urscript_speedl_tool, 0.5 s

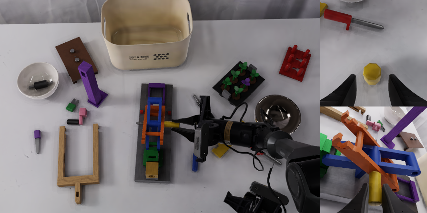R 45 889 397, -85 41 32, 4 -56 83, 15. L 249 926 224, 34 66 67, 89 0 -46, 36. Camera 968, 0 89 45, 100 0 0

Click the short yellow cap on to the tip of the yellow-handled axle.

speedl(in_tool([0.000, 0.000, 0.000, 0.00, 0.00, 0.00]), a=5) # right
rq_move(255) # right
speedl(in_tool([-0.009, -0.001, 0.035, 0.00, 0.00, 0.00]), a=5) # left
rq_move(166) # left
